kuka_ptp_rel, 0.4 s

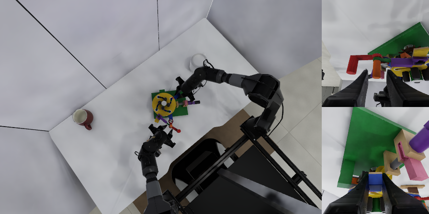R joints 18 116 -74 39 45 88, 375 -92 89, 8 50 -86, -99 13 -1, 18. L joints -23 93 -48 -56 39 -80, 268 73 135, 11 -63 -77, 98 19 -2, 28. Camera 240 140 1022, 15 -12 -98, -63 -78 0

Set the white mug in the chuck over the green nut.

R: GRIP(31.9)
L: PTP_REL {A1 0.04, A2 -0.11, A3 0.01, A4 0.09, A5 0.08, A6 -0.09}
L: GRIP(28.2)
